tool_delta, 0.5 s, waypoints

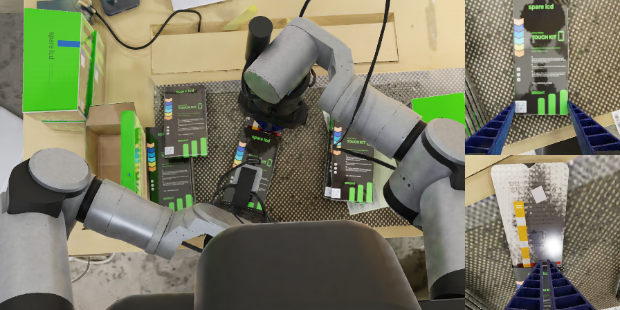R 69 1119 228, -3 100 -9, 96 0 -27, 10. L 17 1118 72, 9 93 37, 97 1 -25, 78. Camera 1135, 0 99 15, 100 0 0

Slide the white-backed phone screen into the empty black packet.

R508501492499502501512 L495500499500498500482
